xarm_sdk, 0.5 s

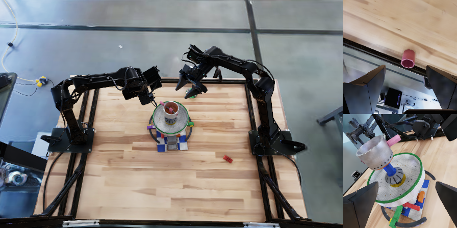R 182 -44 198, -64 66 -39, 77 48 -42, 79. L 237 142 139, 44 -5 -90, -31 93 -20, 57. Camera -314 6 1024, 42 0 -91, 1 -100 1
right.set_servo_cartesian([181.8, -43.6, 198.2, -132.9, -54.7, 81.0])
right.set_gripper_position(837)
left.set_servo_cartesian([236.9, 142.1, 139.5, -167.4, 22.9, -156.7])
left.set_gripper_position(609)

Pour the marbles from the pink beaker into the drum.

right.set_servo_cartesian([181.6, -43.6, 198.3, -132.8, -54.6, 80.9])
right.set_gripper_position(850)
left.set_servo_cartesian([263.2, 152.1, 96.4, -173.7, 37.6, -164.0])
left.set_gripper_position(622)
